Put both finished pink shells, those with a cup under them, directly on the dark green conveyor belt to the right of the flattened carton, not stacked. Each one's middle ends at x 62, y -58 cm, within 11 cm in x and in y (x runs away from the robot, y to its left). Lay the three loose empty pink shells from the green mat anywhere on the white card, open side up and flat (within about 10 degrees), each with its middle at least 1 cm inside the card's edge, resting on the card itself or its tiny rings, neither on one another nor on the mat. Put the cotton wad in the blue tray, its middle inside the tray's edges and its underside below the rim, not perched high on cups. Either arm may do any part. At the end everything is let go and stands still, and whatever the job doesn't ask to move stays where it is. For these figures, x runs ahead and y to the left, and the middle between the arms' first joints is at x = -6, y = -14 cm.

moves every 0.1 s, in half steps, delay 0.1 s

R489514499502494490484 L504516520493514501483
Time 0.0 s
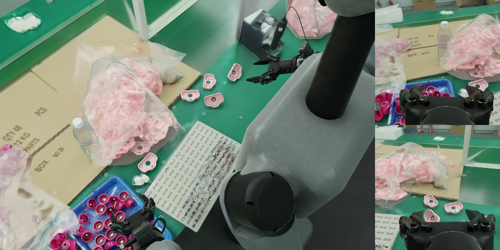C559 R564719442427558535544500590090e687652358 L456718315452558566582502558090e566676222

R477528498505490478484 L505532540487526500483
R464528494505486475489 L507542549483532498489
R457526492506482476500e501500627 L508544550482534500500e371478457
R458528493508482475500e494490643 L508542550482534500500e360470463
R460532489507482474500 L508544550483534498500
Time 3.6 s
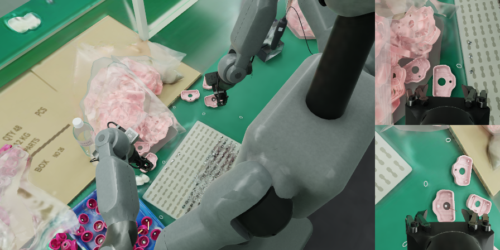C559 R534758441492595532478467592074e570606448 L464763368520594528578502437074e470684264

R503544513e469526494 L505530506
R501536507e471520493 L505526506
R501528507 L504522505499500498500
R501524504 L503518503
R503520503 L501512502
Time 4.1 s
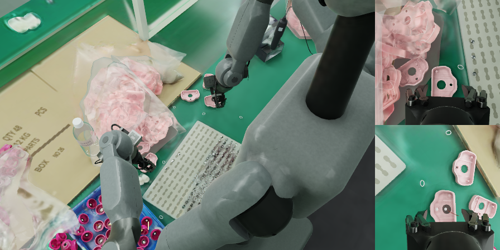C559 R534765444493595532478467592074e566611448 L465769370521594527578501437074e471687266

R501516502 L503510503
R501514502 L503510503
R501514502 L503510503
R501514502 L501508502
R501514502 L501510502
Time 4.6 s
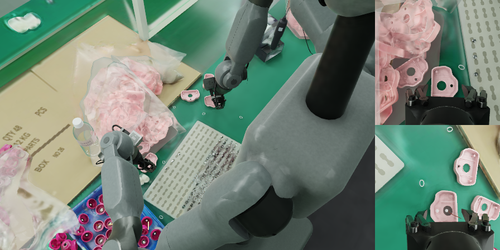C559 R534769445493595532478467592074e565614448 L465771370521594527578500437074e472688267

R502510499 L501506502
R502506499
hold
hold
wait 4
R500500500500500500460 L500500500500500500460
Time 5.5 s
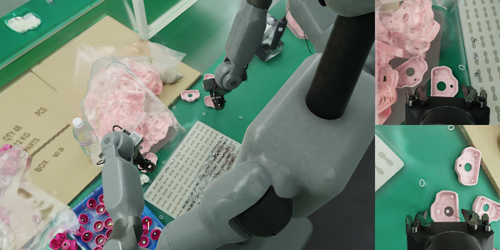C559 R534770445493595532477468592074e564615448 L466772371521594527578500437074e472688267

R500500500500500500460 L500500500500500500460
R500500500500500500460 L500500500500500500460
R500500500500500500460 L500500500500500500460
R500500500500500500460 L500500500500500500460
R500500500500500500460 L500500500500500500460
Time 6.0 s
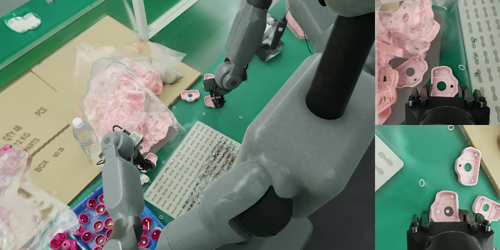C559 R534770445493595532477467592056e565614448 L466772371521594527578500437055e472688267

R500474503 L500488500
R498448507 L500476500
R489442530 L500466497
R485452551500504500490 L503462495
R482468567 L509464490
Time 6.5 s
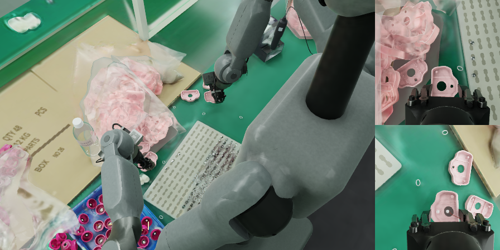C559 R533762448494595530477469592056e568607447 L466767370521594527578500437055e471686265

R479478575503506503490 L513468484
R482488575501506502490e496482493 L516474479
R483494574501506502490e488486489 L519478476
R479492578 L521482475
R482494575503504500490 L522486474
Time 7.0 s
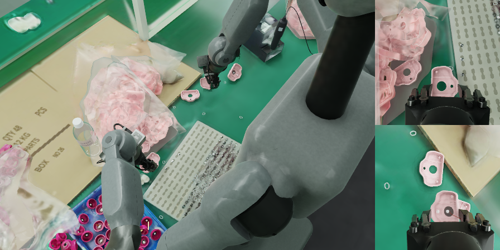C559 R528760465494595530481469593056e569603446 L470761364521594527578501437055e471683259

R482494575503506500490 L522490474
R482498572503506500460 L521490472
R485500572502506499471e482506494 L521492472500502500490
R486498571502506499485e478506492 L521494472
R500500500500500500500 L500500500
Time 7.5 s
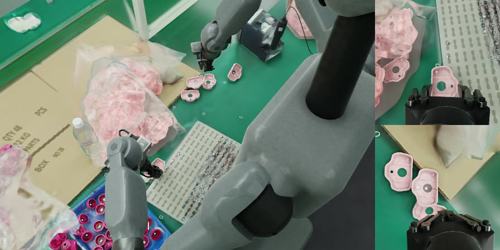C559 R524759483496595531485469594000e567604446 L475759357521594526577501436055e473681253

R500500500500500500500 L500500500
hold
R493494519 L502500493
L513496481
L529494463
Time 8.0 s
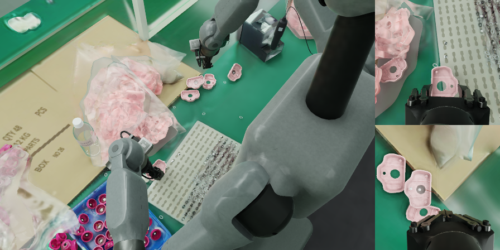C559 R524759483496595531485469594000e566605446 L476760357521594526577501436055e474680251

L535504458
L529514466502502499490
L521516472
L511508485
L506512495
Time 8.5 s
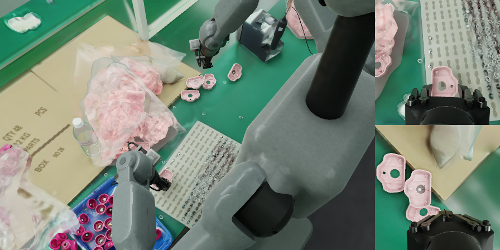C559 R524759483496595531485469594000e566605446 L482762348521594527577501436055e477677243

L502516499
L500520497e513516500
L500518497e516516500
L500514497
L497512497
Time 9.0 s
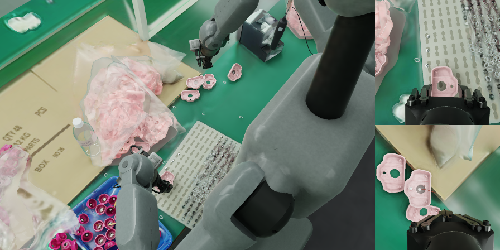C559 R524759483496595531485469594000e566605446 L483766348522594527577501436055e479680243

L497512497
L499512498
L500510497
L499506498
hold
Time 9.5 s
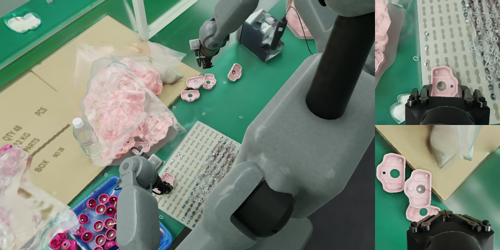C559 R524759483496595531485469594000e566605446 L483768348522594527577501436055e480680243

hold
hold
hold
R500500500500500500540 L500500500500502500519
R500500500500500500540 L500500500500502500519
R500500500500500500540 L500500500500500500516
